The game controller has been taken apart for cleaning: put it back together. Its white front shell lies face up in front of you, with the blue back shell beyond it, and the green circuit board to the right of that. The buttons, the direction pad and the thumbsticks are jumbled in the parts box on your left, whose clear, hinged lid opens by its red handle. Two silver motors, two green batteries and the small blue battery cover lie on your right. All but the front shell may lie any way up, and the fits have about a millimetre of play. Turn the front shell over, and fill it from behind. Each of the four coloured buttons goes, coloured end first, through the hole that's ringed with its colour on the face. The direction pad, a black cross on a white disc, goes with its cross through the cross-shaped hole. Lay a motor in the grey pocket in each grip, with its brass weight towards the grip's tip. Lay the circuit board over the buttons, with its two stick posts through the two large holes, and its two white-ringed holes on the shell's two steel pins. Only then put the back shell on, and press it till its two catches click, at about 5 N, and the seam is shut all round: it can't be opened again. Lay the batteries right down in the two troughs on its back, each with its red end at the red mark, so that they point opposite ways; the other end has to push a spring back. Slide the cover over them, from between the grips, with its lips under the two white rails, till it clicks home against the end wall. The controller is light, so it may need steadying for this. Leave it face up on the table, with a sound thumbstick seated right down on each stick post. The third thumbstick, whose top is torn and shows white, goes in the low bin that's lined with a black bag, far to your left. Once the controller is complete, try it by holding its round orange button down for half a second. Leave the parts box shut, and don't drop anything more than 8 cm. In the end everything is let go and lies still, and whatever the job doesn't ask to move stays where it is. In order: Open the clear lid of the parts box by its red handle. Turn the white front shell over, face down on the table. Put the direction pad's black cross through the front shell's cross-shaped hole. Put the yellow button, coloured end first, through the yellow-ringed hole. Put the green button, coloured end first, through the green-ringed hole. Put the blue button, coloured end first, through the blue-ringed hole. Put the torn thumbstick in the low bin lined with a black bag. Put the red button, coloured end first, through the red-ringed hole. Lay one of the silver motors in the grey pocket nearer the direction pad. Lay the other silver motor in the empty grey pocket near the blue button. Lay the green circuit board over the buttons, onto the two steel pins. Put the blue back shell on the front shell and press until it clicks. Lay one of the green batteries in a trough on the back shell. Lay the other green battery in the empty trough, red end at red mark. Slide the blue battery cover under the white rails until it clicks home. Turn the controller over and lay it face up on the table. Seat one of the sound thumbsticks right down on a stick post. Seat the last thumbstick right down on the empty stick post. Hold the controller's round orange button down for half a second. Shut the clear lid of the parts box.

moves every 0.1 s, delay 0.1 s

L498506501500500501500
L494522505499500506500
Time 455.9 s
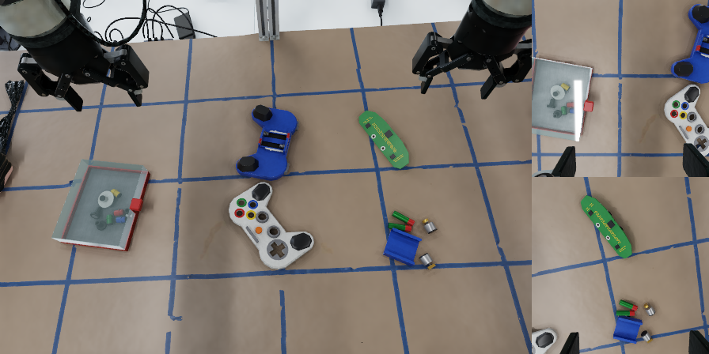C565 R563625340500600498599500483088 L431613333500600503600500505087

L487546509497501512500
L480574513496501519500
L473599514495502527500
L467618512495503533500
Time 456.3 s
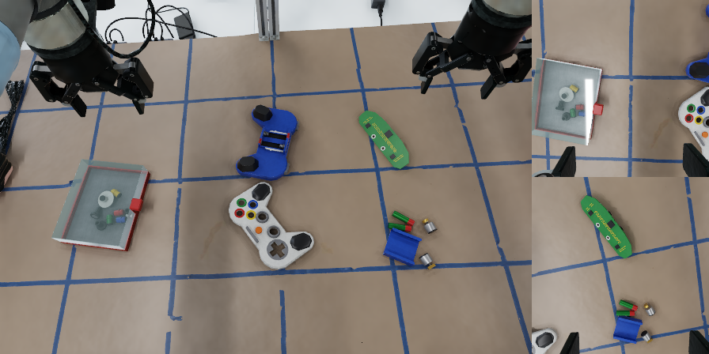C565 R563625340500600498599500483088 L428623335491600501600509504087

L464629506495504539500
L472601502497504531500
L471601494498505534500
L472597487500507536500
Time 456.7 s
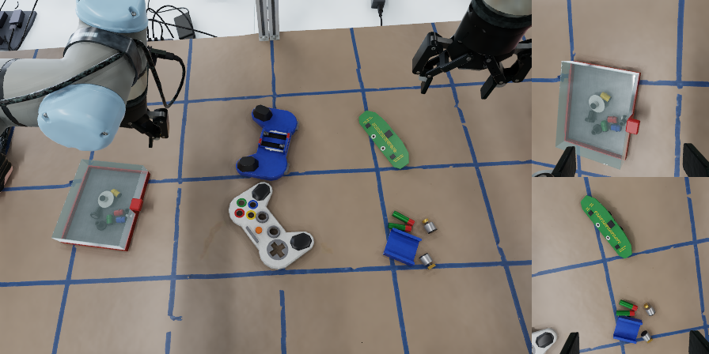C565 R563625340500600498599500483088 L420651337464593498593536501087

L470596479501508540500
L471590472503510541500
L474576468504511540500
L478560467505511536500
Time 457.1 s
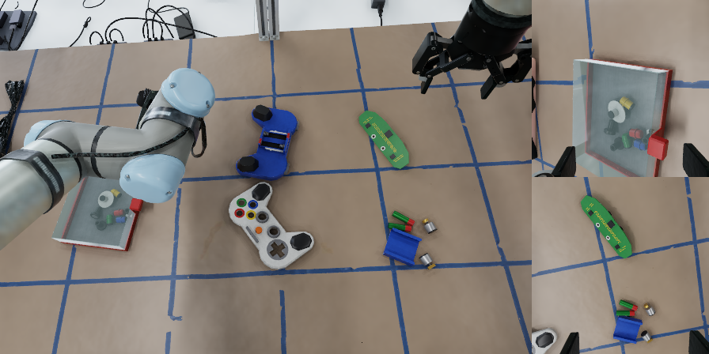C565 R563625340500600498599500483088 L413674333436577501577564496087

L483543469505510530500
L488529475504508522500
L493517483503505515500
L497509490502503508500
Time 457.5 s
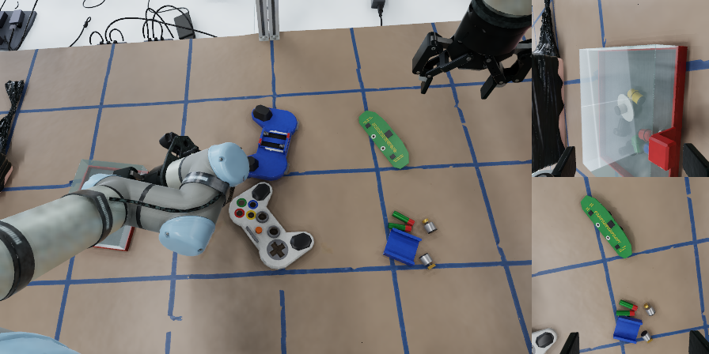C565 R563625340500600498599500483088 L409686326419558509557582493087

L499505495501502504500
L500503497
L500502498
hold
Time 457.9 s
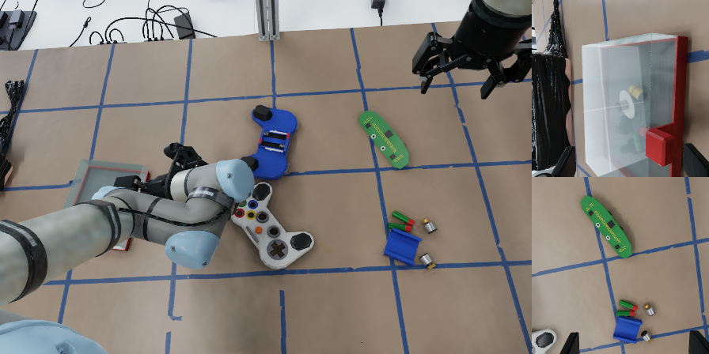C565 R563625340500600498599500483088 L408687324416554512553584493087

hold
hold
hold
hold
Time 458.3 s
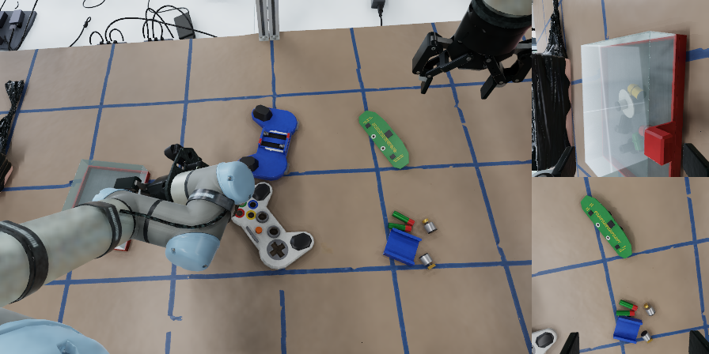C565 R563625340500600498599500483088 L408688324416553512553585492087

hold
L494501501
L489503502
L483505503
L480506503
L483500503
L486494502
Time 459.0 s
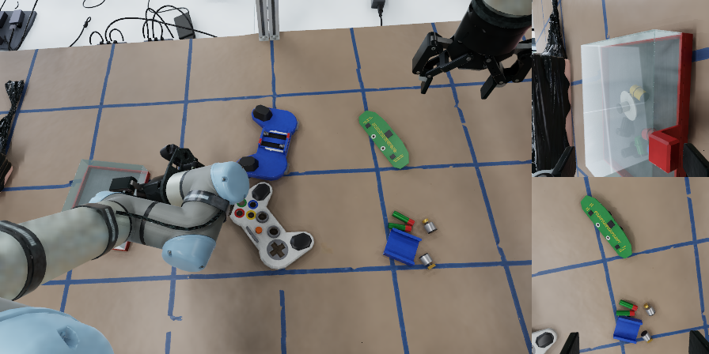C565 R563625340500600498599500483088 L405689324416553512553585492087

L489487502
L491481502
L491477502
L492475502
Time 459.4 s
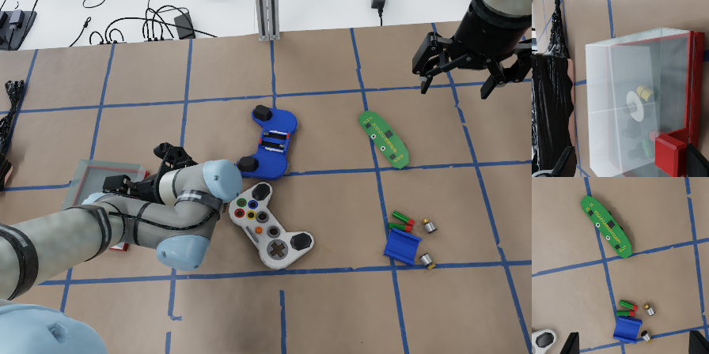C565 R563625340500600498599500483088 L402687325416554512553584492087

L492475501
L491475501
L490475502
L490475502
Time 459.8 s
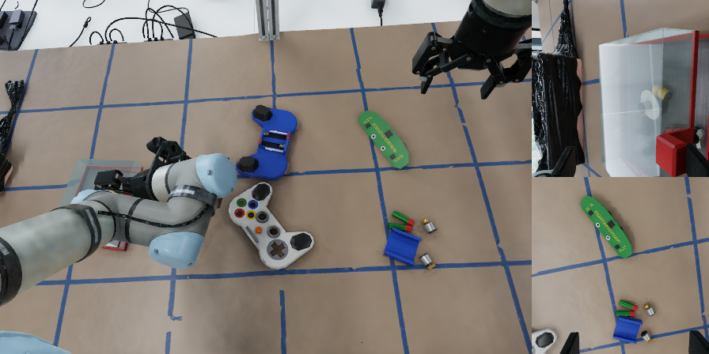C565 R563625340500600498599500483088 L401681325416554512553584492087

L489475502
L489475502
L488476502
L487476503
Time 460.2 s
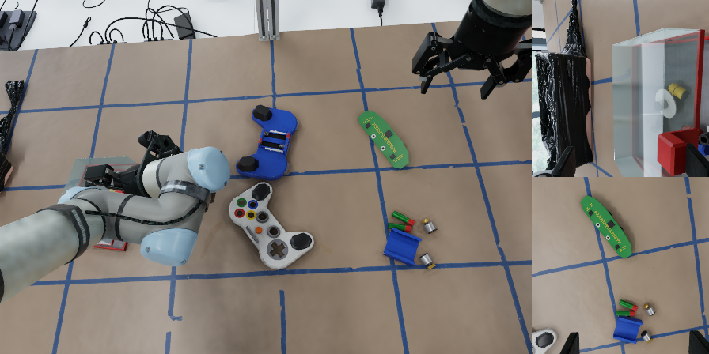C565 R563625340500600498599500483088 L398676325416553512553584492087

L486476503
L486476503
L486477503
L485478503
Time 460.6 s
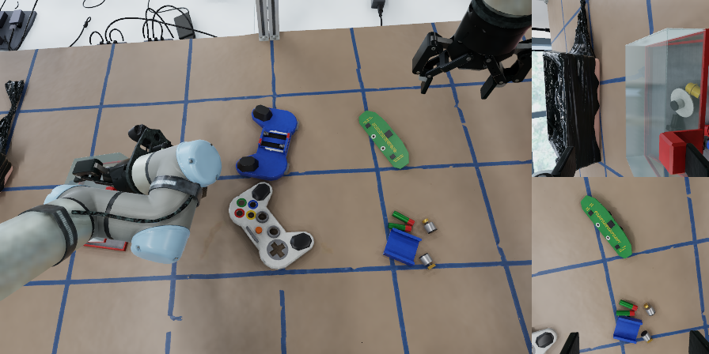C565 R563625340500600498599500483088 L396671326416554512553584492087

L484479503500499498500
L482480503500499497500
L482480504500499495500
L482481504500500495500
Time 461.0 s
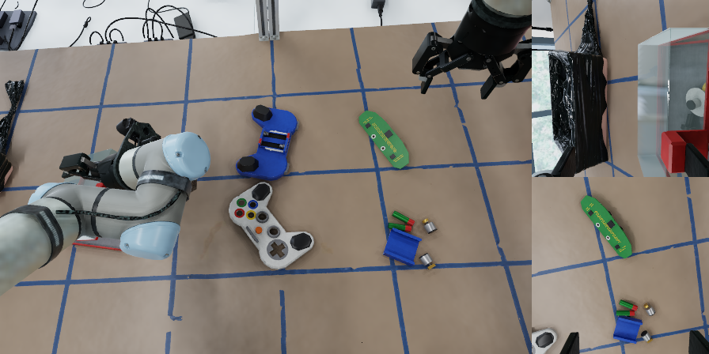C565 R563625340500600498599500483088 L392666326417554511554584492087

L481483504500500493500
L480484504500500492500
L479485504499500490500
L479486504499500489500
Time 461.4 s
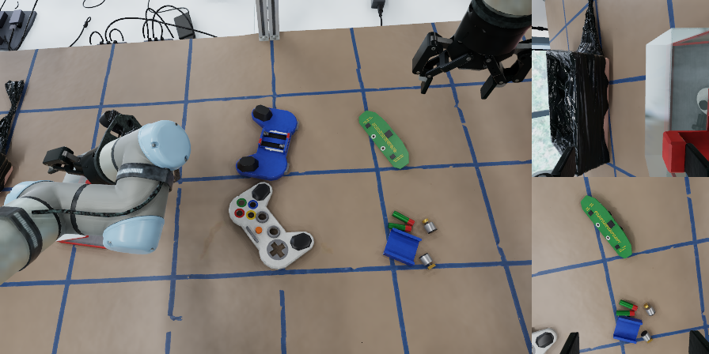C565 R563625340500600498599500483088 L388663327420559511558581491087

L479487504499500489500
L478488504499500488500
L478488504499500488500
L477489504499500488500
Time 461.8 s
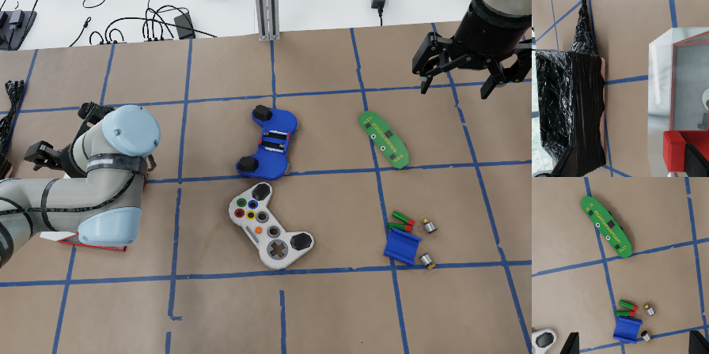C565 R563625340500600498599500483088 L383660327426566510566575490087

L477489505499499488500
L477490504499499489500
L476491504499499489500
L476493504499500489500
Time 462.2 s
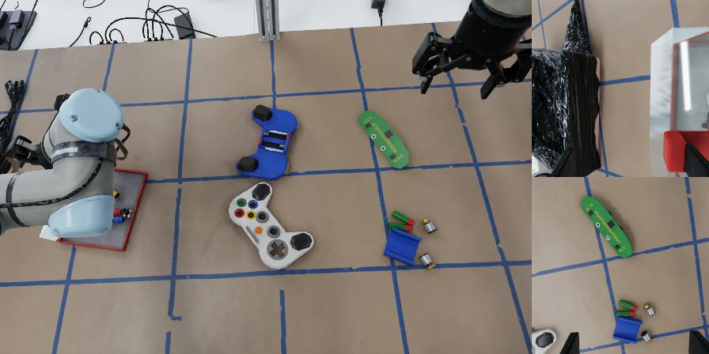C565 R563625340500600498599500483088 L377658328433574509573568489087

L475494504499500489500
L475494504499500488500
L475495504499500488500
L480495504499500491500
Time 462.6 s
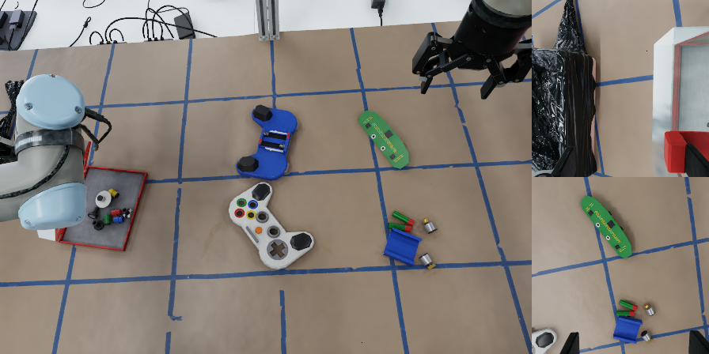C565 R563625340500600498599500483088 L372657329440580508579560488087

L480496504499500491500
L480497504499500491500
L478498504499499490500
L477498504499499490500
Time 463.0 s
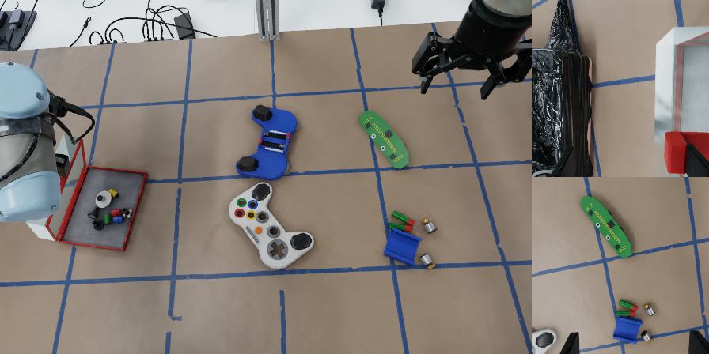C565 R563625340500600498599500483088 L367657330447584507583554487087

L476499504499499489500
L481498503500500491500
L480500503500500491500
L480501503499500491500
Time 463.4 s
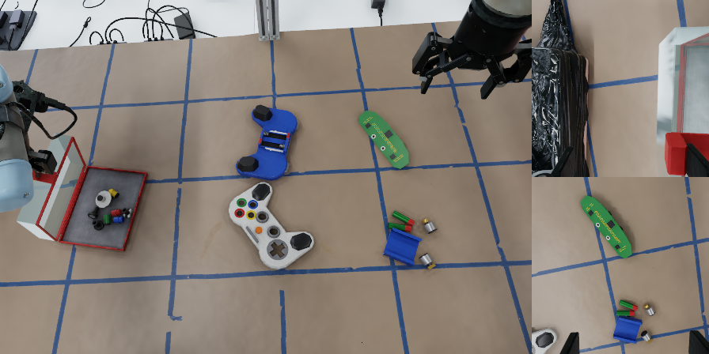C565 R563625340500600498599500483088 L362657331454589506588546487087

L478502503499500490500
L477503503499500490500
L476504504499499489500
L481503503499499491500
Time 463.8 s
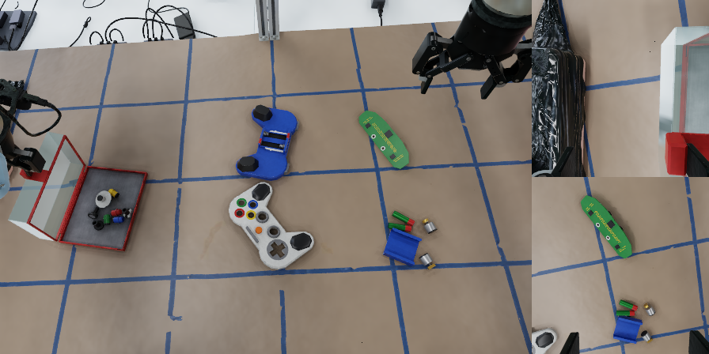C565 R563625340500600498599500483088 L357658331462592505591539487087

L481503503499499491500
L481504503499500491500
L479505503499500490500
L478507503499500489500
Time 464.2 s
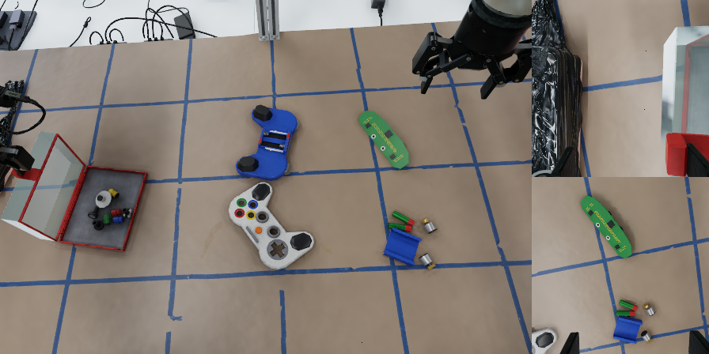C565 R563625340500600498599500483088 L353659332469595504594531487087

L477507503498500489500
L481506503499500491500
L482506503499500491500
L482507503499500491500
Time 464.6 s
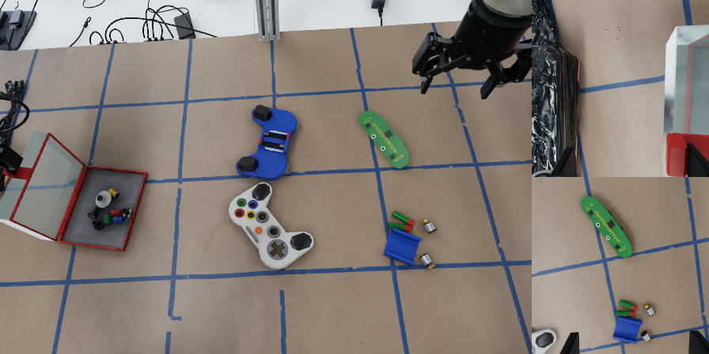C565 R563625340500600498599500483088 L348661332477597503596523486087

L481509503499499490500
L480509503498499490500
L481509503498499490500
L482508503499500491500
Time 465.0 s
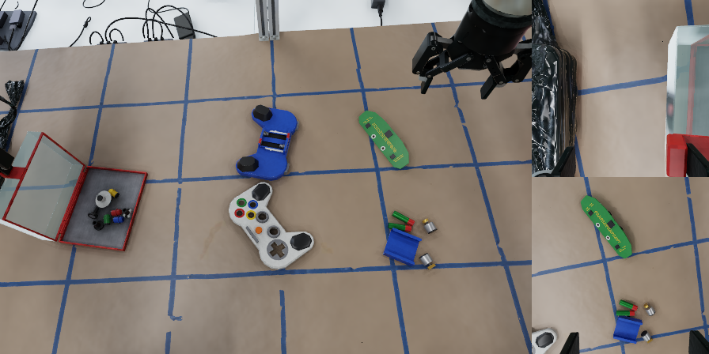C565 R563625340500600498599500483088 L344663333485599502598515486087

L489502502499500494500
L495496501500500496500
L499488500
L501482500
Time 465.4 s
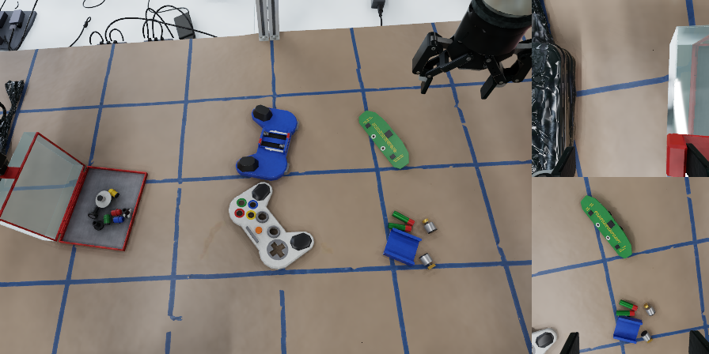C565 R563625340500600498599500483088 L341664334491600501599509486087

L503478499
L503475499
L503476500
L502481500
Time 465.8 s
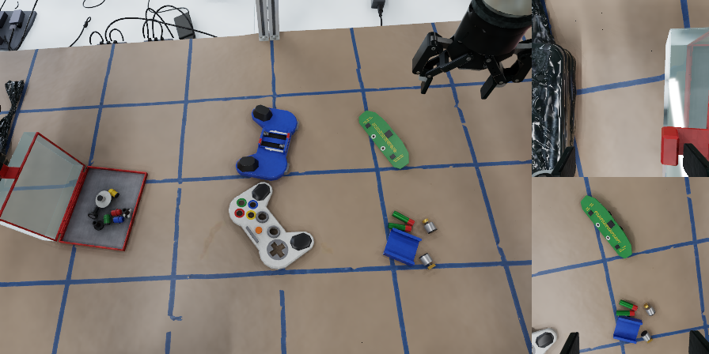C565 R563625340500600498599500483088 L342660333492600501599508486087

L502486501
L501491501
L500494501
L500496500
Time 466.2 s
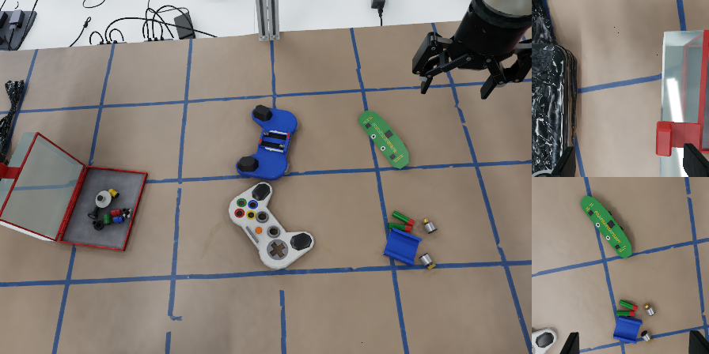C565 R563625340500600498599500483088 L342657333492600501599508486087

L500496500
L500497500
L500498500
hold
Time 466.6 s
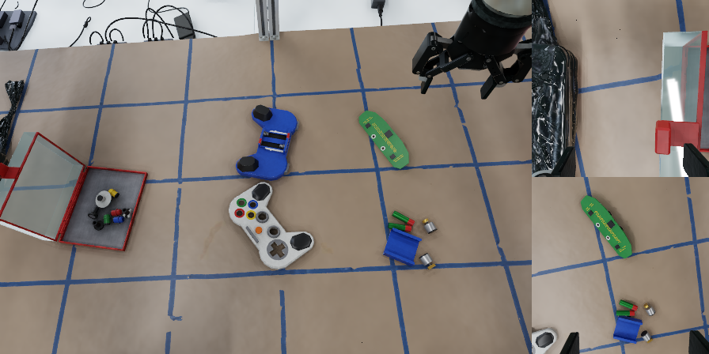C565 R563625340500600498599500483088 L342656333492600501599508486087

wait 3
L500495500
L500489500
L500483500
L500479500
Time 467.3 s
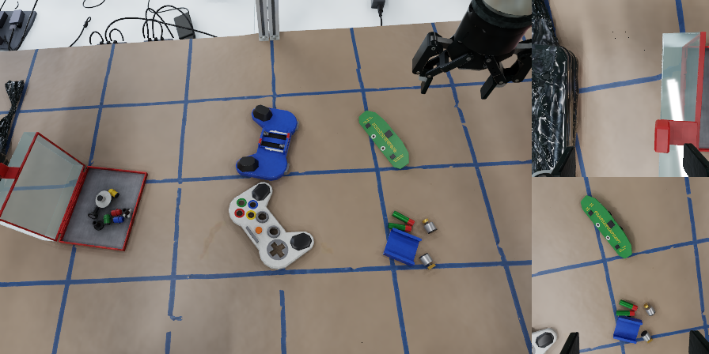C565 R563625340500600498599500483088 L342655333492600501599508486087

L500476500
L500481500
L500487500
L500493500
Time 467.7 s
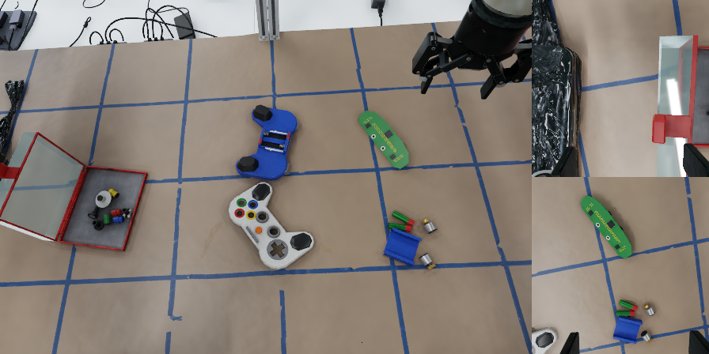C565 R563625340500600498599500483088 L342650333492600501599508486087

L500497500
hold
hold
hold
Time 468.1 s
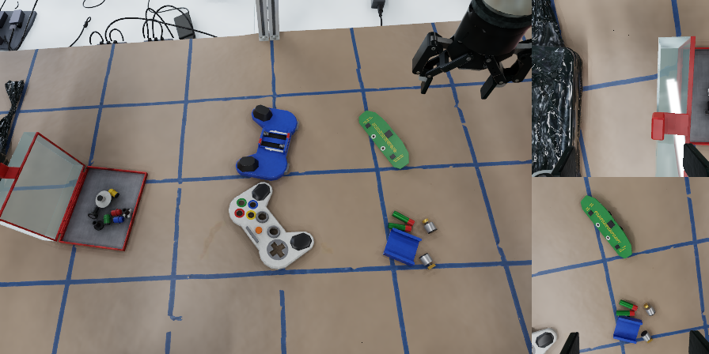C565 R563625340500600498599500483088 L342648333492600501599508486087

hold
L502502501
L509505504500498499500
L521510509499496498500
L536516514499494496500
L553523519498492494500
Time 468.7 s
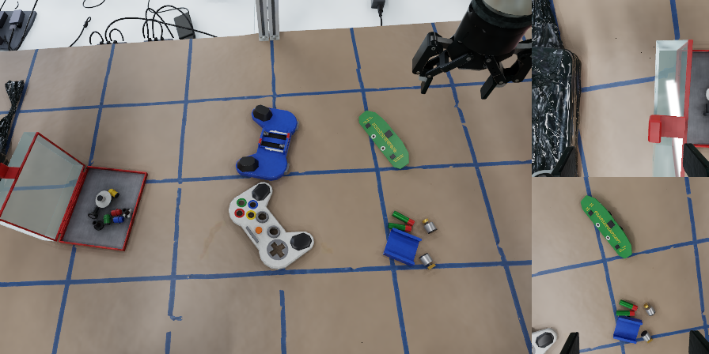C565 R563625340500600498599500483088 L344649334492600501599508488087

L569529523498490493500
L584535525497487492500
L599540524495485491500
L611543521494483491500
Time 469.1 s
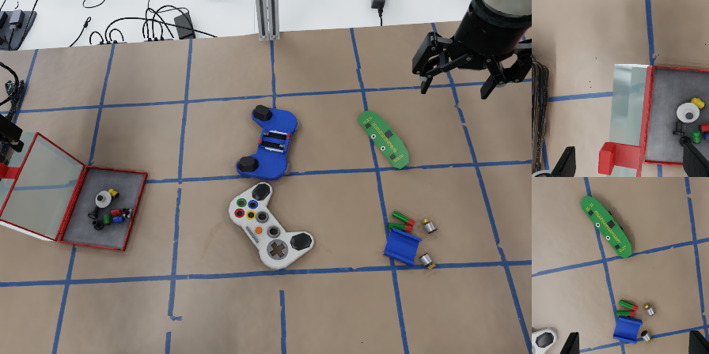C565 R563625340500600498599500483088 L359655340497600500600503496087

L622546516492482491500
L597537509493486493500
L603538503491485493500
L610540497490484494500
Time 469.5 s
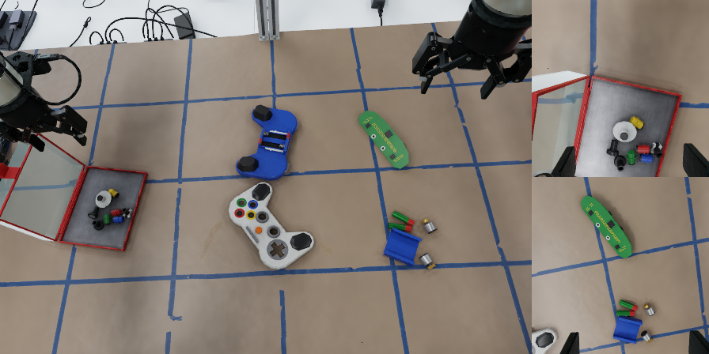C565 R563625340500600498599500483088 L385664345505600495599496509087

L623544490488482495500
L599535489490485496500
L605537482488484497500
L608538474487483498500
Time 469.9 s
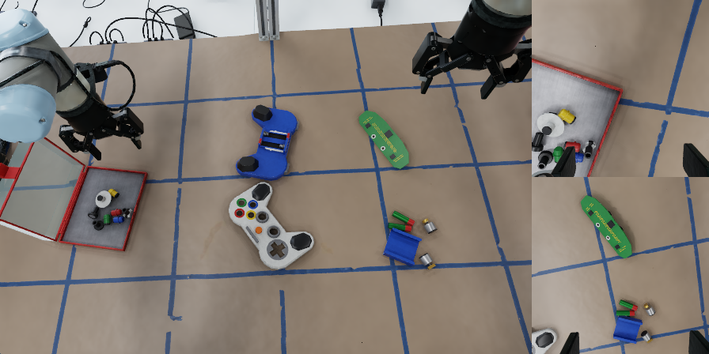C565 R563625340500600498599500483088 L411673344511599488597492523087

L617541465485482499500
L593533470487486500500
L595533463486485501500
L593533458486485502500
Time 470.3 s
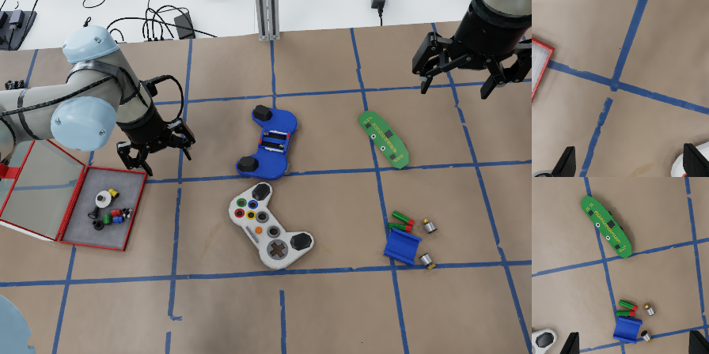C565 R563625340500600498599500483088 L437682338514597479593494537087

L596534451485485504500
L595534446485485505500
L589532444485485506500
L578529445486487506500
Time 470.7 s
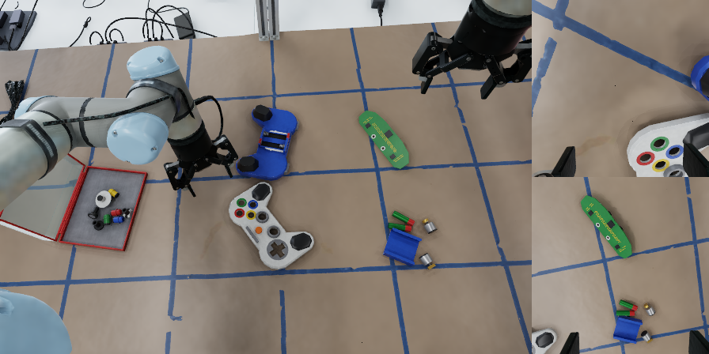C565 R563625340500600498599500483088 L459689328515594470587501549087

L566525450488489506500
L551521458490491505500
L537516468493493504500
L523511479495496503500
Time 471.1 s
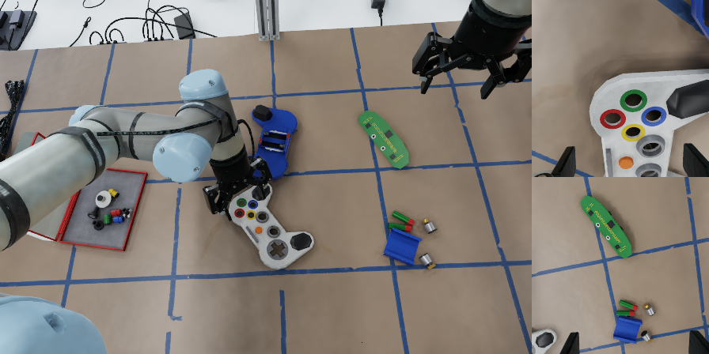C565 R563625340500600498599500483088 L476695317514592462582510557087

L513507487497498502500
L507504493
L503503496
L502502497
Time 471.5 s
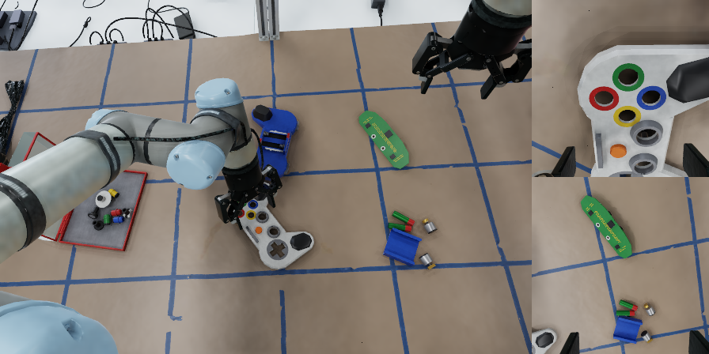C565 R563625340500600498599500483088 L480697313514591460580514558087

L501502498
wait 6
L500503500
L500506499
L500508499
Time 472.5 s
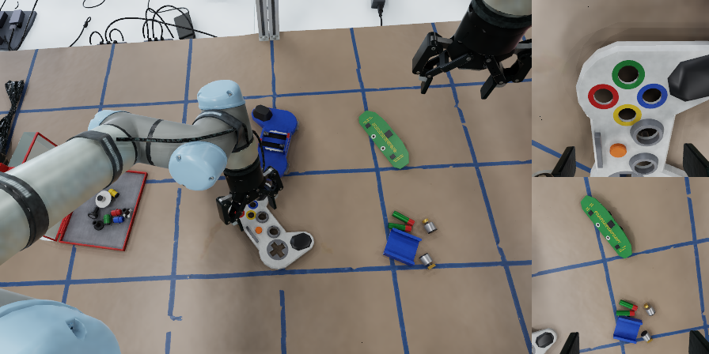C565 R563625340500600498599500483088 L481697312513591460580514558087

L501509498
L501508498
L501508499
L500507499
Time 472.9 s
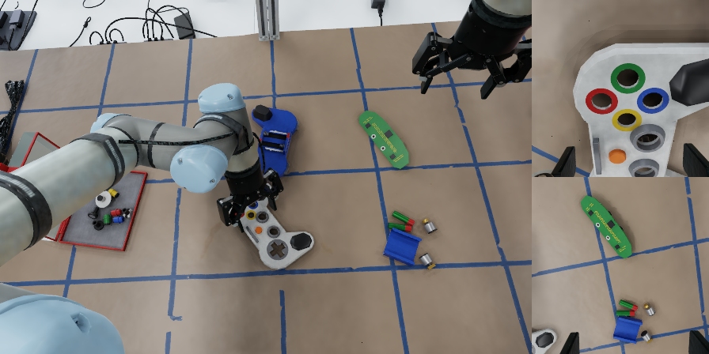C565 R563625340500600498599500483088 L481699312513591460580514558087

L500507499
L500507500
L500507500
L500506500
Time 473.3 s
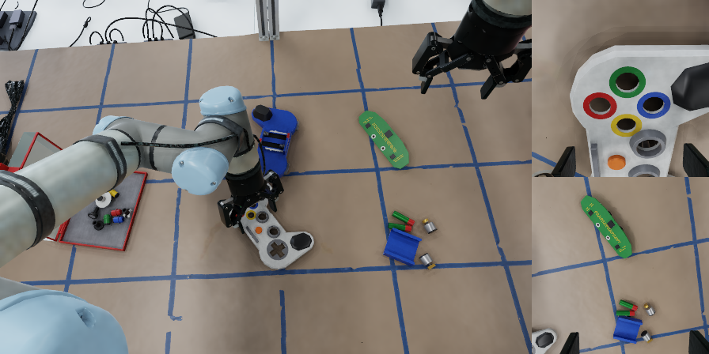C565 R563625340500600498599500483088 L481701312513591460580514558087

L500506500
L500505500
L500505500
L500504500
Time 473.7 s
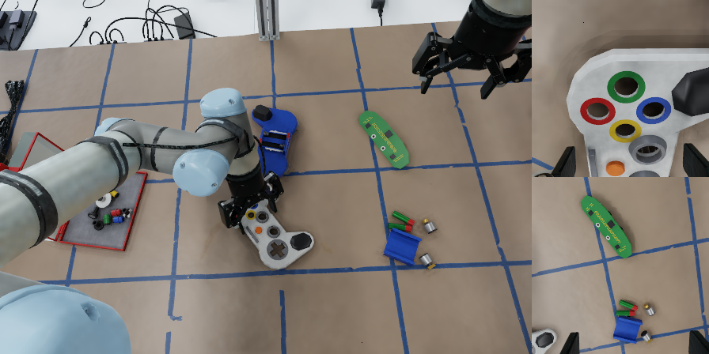C565 R563625340500600498599500483088 L481702312513591460580514558087

L500504500
L500504500
L500504500
L500504500
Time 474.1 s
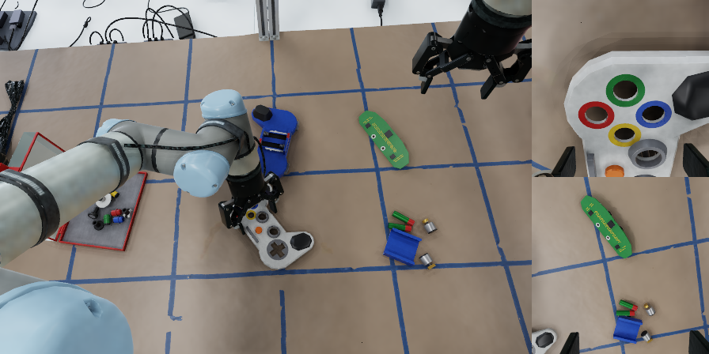C565 R563625340500600498599500483088 L481703312513591460580514558087

L500505500
L500505499
L500504499
L500503499
